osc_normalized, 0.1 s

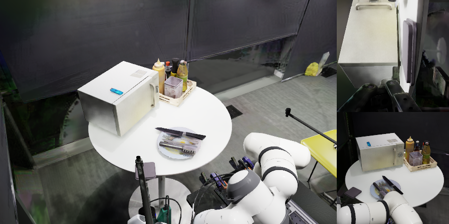R 278 477 8, 92 -40 0, 0 0 -100, 46. Camera -372 732 1031, 67 -39 -63, -50 -86 0

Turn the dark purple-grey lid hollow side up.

[0.000, 0.000, 0.000, 0.000, 0.000, 0.000, -0.03]
